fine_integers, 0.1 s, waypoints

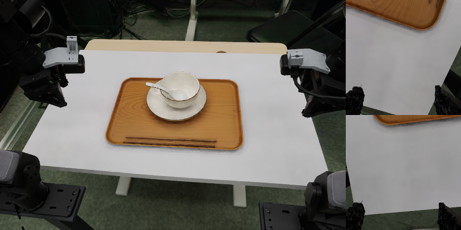R 215 -290 156, 2 27 -96, 99 -10 -1, 70. L 205 268 158, 7 -19 -98, -94 -34 0, 70. Camera -167 -67 560, 62 12 -78, 11 -99 -6
21518,-28974,15613,-21859,-19679,-2904,6963,20491,26754,15803,24604,-17338,2533,6988

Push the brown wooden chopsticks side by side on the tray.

done
